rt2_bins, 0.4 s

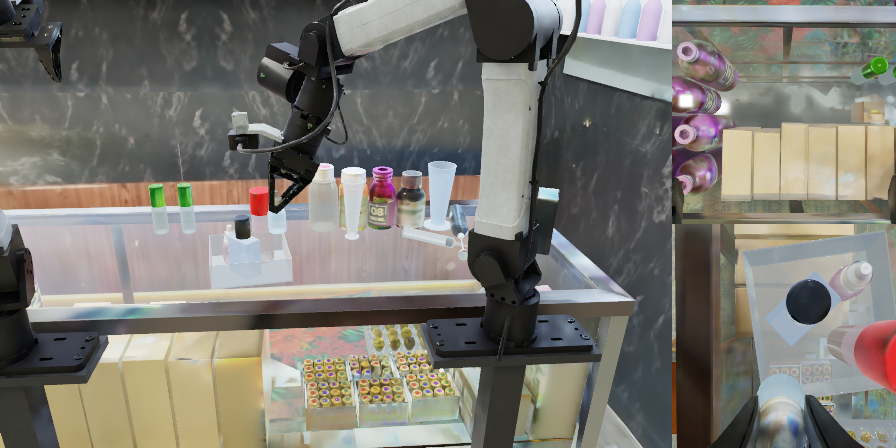R 197 -12 130, -5 40 -91, 100 2 -4, 20. L 273 356 309, 46 0 -89, 2 -100 1, 98. Camera -561 -50 409, 92 -6 -39, -7 -100 0

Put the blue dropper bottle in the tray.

0 128 128 121 128 128 128 217 128 128 128 128 128 128 0
